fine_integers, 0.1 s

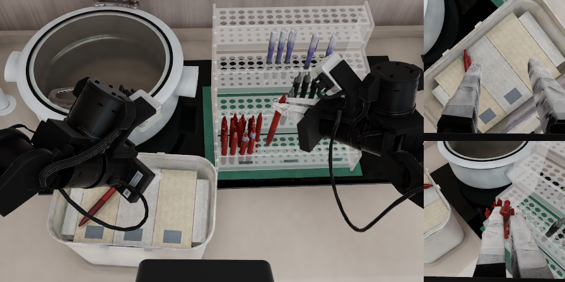R 419 -119 270, 57 73 -36, 76 -64 -9, 9. L 321 88 249, 44 -38 -82, -68 -74 -2, 45. Camera -1 -4 854, 52 -1 -86, 0 -100 2
41926,-11926,26998,-20425,-8815,-13326,853,32077,8763,24852,26192,-10289,8442,4491

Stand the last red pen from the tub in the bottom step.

44997,-12914,22387,-20304,-9938,-13598,0,32926,13462,22462,28284,-9887,5865,4552
